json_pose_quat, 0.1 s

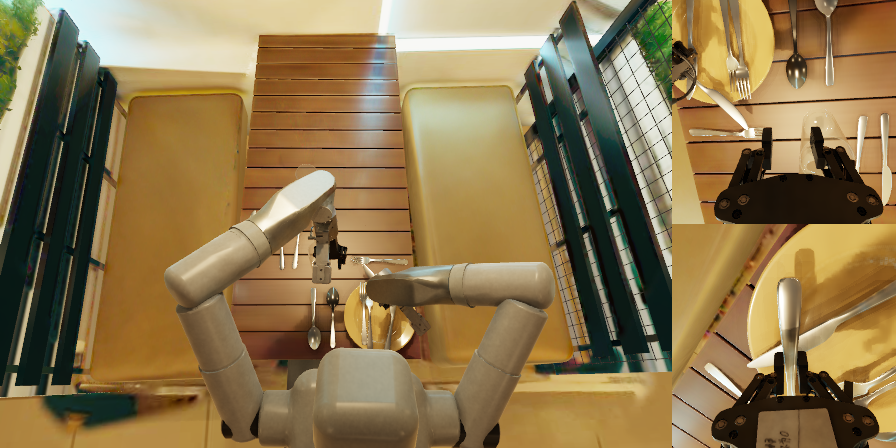R 309 -133 73, 8 -22 -97, -66 72 -21, 11. L 365 65 236, -29 -11 -95, 2 99 -12, 34. Camera 68 54 1231, 39 0 -92, 4 -100 1
{"right": {"position": [0.309, -0.133, 0.073], "rotation": [0.004, 0.358, -0.926, 0.117], "gripper": 0.011}, "left": {"position": [0.365, 0.065, 0.236], "rotation": [0.147, -0.018, -0.987, 0.060], "gripper": 0.034}}

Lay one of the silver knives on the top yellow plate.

{"right": {"position": [0.291, -0.136, 0.076], "rotation": [0.002, 0.286, -0.948, 0.142], "gripper": 0.000}, "left": {"position": [0.390, 0.091, 0.236], "rotation": [0.130, -0.014, -0.990, 0.053]}}
